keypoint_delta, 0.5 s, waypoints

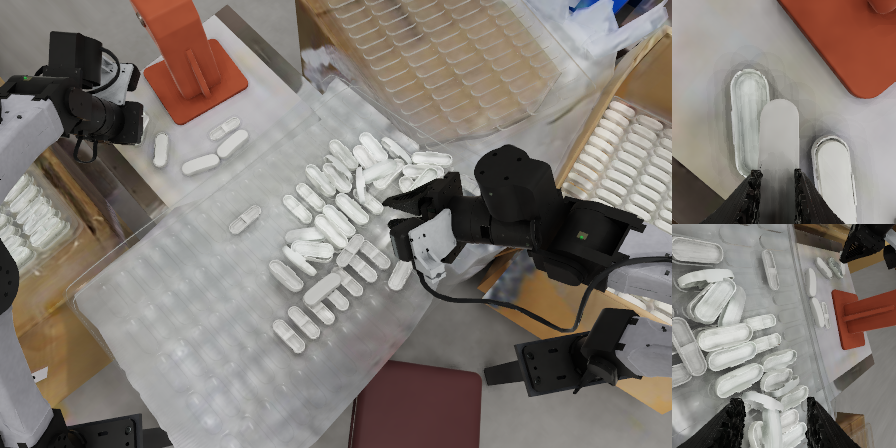R 80 647 247, -79 55 28, -25 -70 67, 33. L -353 778 453, 7 93 37, 99 -4 -11, 18. Camera 830, 0 94 34, 100 0 0

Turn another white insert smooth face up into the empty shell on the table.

R500500500501503497499497503 L494499506485502499493499496
